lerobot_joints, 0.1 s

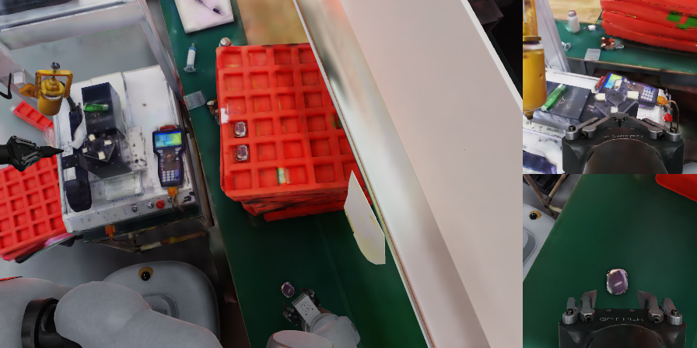R joints -33 -29 -91 96 48 28 -18, -22 -583 48, 29 18 -94, 52 -85 0, 58. L joints -40 -38 98 -114 -84 20 9, 444 6 226, 25 -66 -71, -94 -34 -1, 0. Camera 35 -502 1168, 28 -3 -96, -13 -99 0
{"right_j1.pos": -32.8, "right_j2.pos": -29.3, "right_j3.pos": -91.2, "right_j4.pos": 95.6, "right_j5.pos": 48.2, "right_j6.pos": 28.3, "right_j7.pos": -18.2, "right_grip.pos": 57, "left_j1.pos": -40.5, "left_j2.pos": -37.6, "left_j3.pos": 97.8, "left_j4.pos": -114.3, "left_j5.pos": -83.9, "left_j6.pos": 20.2, "left_j7.pos": 9.1, "left_grip.pos": 0}

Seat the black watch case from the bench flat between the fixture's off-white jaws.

{"right_j1.pos": -32.6, "right_j2.pos": -29.1, "right_j3.pos": -91.2, "right_j4.pos": 95.5, "right_j5.pos": 48.2, "right_j6.pos": 28.3, "right_j7.pos": -18.2, "right_grip.pos": 58, "left_j1.pos": -40.5, "left_j2.pos": -37.6, "left_j3.pos": 97.8, "left_j4.pos": -114.3, "left_j5.pos": -83.9, "left_j6.pos": 20.2, "left_j7.pos": 9.1, "left_grip.pos": 0}
